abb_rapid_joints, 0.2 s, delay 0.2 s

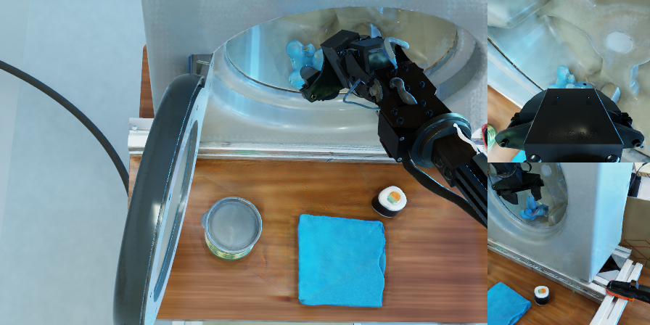R joints 19 0 27 1 28 -21, 338 116 183, 55 19 -81, 57 -80 20, 42. Camera -3 251 829, 33 -7 -94, 2 -100 8
MoveAbsJ [19.4,0.1,26.7,1.2,28.0,-20.8], vmax, fine, tool0;
g_MoveTo 41.7;

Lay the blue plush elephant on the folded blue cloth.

MoveAbsJ [20.0,3.8,24.5,0.1,26.2,-19.5], vmax, fine, tool0;
g_MoveTo 41.1;
